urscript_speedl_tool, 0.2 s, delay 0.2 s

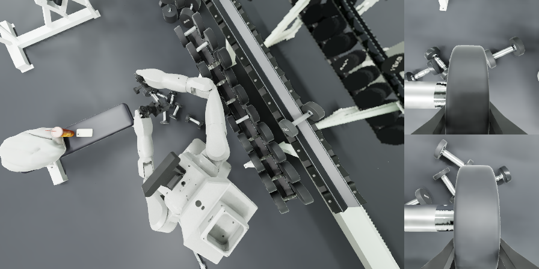R -398 1055 489, -10 99 4, -61 -10 79, 34. L -304 1076 334, 38 83 40, 61 10 -79, 34. Base. Camera 1708, 4 99 10, 100 -4 0

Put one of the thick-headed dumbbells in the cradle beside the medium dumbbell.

speedl(in_tool([-0.035, 0.097, -0.166, -0.09, -0.01, 0.06]), a=5) # right
rq_move(255) # right
speedl(in_tool([0.109, -0.099, -0.107, 0.04, 0.01, 0.10]), a=5) # left
rq_move(255) # left
set_base([0.000, 0.000, 0.00])
